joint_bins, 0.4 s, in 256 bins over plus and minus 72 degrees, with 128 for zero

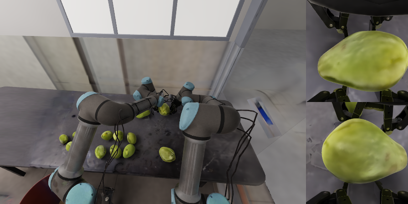R joints 86 -55 87 -122 -70 88, 685 -129 44, 1 34 -94, 100 -4 0, 50. L joints 61 -45 72 -123 -110 -108, 702 -26 43, -8 -34 -94, -98 20 1, 50. Camera -102 -17 949, 70 4 -71, 6 -100 1

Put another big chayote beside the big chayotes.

123 108 159 117 128 131 144 119 114 152 118 128 126 146
